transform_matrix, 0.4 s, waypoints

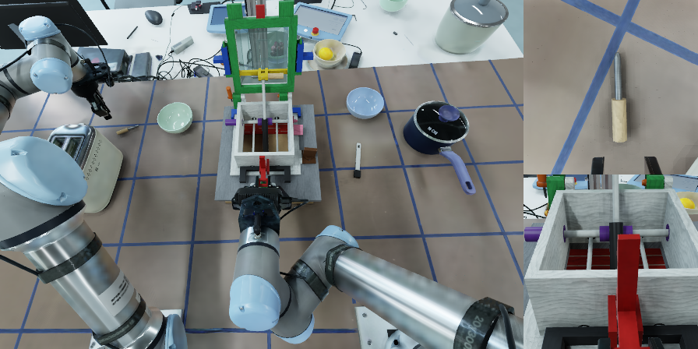R 417 -4 234, 87 -3 -50, -3 -100 0, 25. L 756 561 118, -4 8 -100, -89 -45 0, 26. Camera 182 -28 795, 41 4 -91, -2 -100 -6
right matrix: 0.497 -0.035 0.867 0.417 -0.013 -0.999 -0.032 -0.004 0.867 0.005 -0.498 0.234; gripper: 0.025
left matrix: 0.446 -0.894 -0.043 0.756 -0.890 -0.448 0.082 0.561 -0.093 0.002 -0.996 0.118; gripper: 0.026

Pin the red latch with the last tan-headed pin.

right matrix: 0.497 -0.036 0.867 0.417 -0.013 -0.999 -0.034 -0.004 0.868 0.005 -0.497 0.234; gripper: 0.000
left matrix: 0.444 -0.895 -0.043 0.752 -0.891 -0.446 0.083 0.570 -0.093 0.001 -0.996 0.018; gripper: 0.032
